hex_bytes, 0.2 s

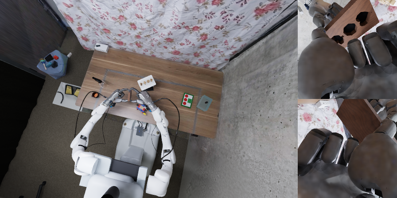R -142 1006 234, -92 35 18, -4 36 -93, 82, tips -37 -124 236, -36 -221 234, 0 -139 141, 17 -145 132, 34 -150 121. L -164 1007 229, 99 8 -11, 13 -33 94, 66, tips -49 132 236, -50 213 235, -8 139 139, 10 147 132, 30 150 125. Camera 1305, 0 98 20, 100 0 0

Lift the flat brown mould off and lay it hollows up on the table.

81A7FE7988008008001C58008008008008008008008008008008008008008008009208117CE8AE99781DC4F800800800800800800800800800800800800800800800
